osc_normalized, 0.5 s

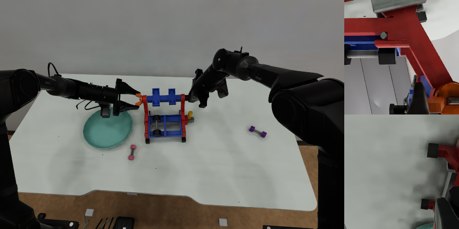R 464 -57 139, 16 39 -91, -97 -10 -22, 20. L 445 151 127, 18 -89 -43, 97 9 21, 53. Camera 10 -9 658, 58 3 -82, 6 -100 0

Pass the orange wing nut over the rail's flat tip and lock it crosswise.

[0.000, 0.000, 0.000, 0.000, 0.000, 0.000, 1.00, 0.008, 0.000, -0.001, 0.011, -0.084, 0.001, 0.76]
